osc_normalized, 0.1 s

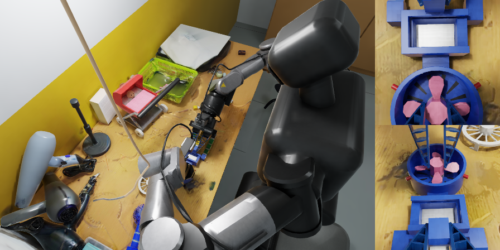R 308 23 47, -1 82 -57, 100 1 0, 18. L 308 133 41, -1 -42 -91, -100 0 1, 19. Camera 118 469 866, 27 -53 -81, -89 -45 0

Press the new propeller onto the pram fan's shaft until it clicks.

[0.000, 0.000, 0.000, 0.000, 0.000, 0.000, 1.00, 0.000, -0.001, -0.008, 0.000, 0.000, 0.000, 1.00]
